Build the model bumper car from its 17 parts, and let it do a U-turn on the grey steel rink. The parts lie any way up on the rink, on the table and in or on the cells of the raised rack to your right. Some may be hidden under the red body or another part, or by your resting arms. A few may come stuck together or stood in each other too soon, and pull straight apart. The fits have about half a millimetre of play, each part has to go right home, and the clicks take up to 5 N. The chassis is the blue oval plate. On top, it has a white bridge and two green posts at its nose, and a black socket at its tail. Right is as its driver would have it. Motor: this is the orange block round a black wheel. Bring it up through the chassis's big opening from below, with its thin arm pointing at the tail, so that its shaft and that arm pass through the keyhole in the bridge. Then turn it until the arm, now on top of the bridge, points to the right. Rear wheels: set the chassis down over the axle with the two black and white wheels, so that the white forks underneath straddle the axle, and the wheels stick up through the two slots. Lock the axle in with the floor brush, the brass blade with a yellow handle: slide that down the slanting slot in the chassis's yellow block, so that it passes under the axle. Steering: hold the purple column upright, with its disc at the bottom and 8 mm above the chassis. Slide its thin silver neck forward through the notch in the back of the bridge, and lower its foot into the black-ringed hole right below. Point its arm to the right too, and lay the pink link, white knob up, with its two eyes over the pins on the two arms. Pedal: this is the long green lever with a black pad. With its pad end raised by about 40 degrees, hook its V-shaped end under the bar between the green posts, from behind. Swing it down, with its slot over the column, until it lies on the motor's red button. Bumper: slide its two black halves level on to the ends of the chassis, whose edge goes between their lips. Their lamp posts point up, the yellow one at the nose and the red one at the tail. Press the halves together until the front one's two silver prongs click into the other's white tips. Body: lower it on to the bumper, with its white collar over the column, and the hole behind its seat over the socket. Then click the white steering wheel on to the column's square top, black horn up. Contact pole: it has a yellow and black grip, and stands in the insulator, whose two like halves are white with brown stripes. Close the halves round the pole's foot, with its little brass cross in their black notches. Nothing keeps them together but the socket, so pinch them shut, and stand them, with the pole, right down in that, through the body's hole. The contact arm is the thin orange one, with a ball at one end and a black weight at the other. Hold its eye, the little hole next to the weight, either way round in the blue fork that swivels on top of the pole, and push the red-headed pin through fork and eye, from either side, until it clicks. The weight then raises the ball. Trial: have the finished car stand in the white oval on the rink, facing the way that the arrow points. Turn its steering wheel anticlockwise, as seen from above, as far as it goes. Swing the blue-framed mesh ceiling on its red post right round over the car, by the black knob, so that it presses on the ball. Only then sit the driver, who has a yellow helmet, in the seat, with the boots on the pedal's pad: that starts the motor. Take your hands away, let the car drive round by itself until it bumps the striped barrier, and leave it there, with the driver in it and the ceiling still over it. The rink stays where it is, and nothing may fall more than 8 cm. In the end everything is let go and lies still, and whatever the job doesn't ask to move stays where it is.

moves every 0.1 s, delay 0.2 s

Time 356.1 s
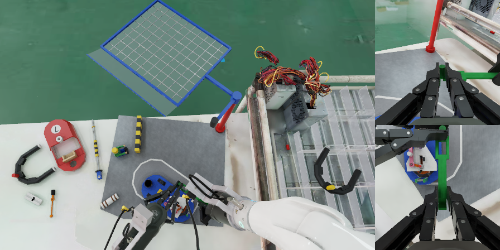C570 R522693256473595514560505580023e587573208 L505692269561520577579479443008e427650140

hold
hold
hold
R502493499
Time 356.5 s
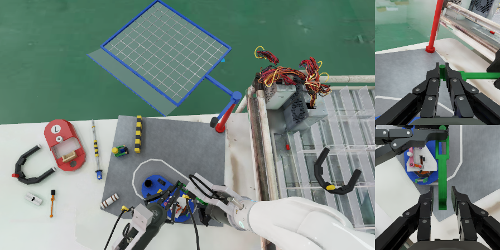C570 R521693255473595514559505580026e587573208 L505692269561520577579479443008e427650140

R504486498
R506477498
R508471497
R505481498
R502493500
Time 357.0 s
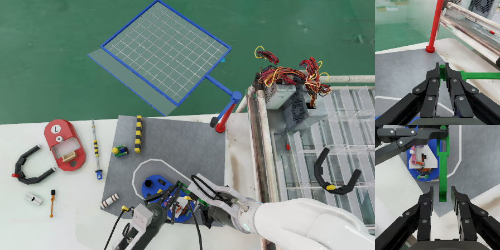C570 R523685254473595514559505580026e588570207 L505692269561520577579479443008e427650140

hold
hold
hold
hold
